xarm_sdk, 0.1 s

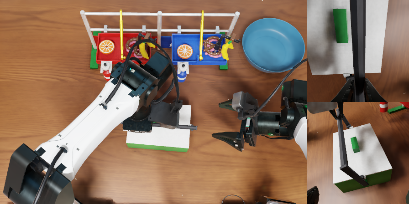R 242 -136 156, 18 88 -44, 94 -28 -19, 88. L 239 72 147, -3 0 -100, -100 9 3, 11. Camera 28 32 901, 33 1 -94, 1 -100 -1
right.set_servo_cartesian([241.6, -135.9, 155.8, -156.9, -61.4, 52.7])
right.set_gripper_position(825)
left.set_servo_cartesian([239.4, 72.1, 147.1, 178.1, -0.2, -95.3])
left.set_gripper_position(105)

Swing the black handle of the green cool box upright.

right.set_servo_cartesian([241.7, -135.8, 156.0, -156.8, -61.6, 52.6])
right.set_gripper_position(822)
left.set_servo_cartesian([238.9, 71.2, 145.4, 179.1, 0.0, -95.3])
left.set_gripper_position(150)
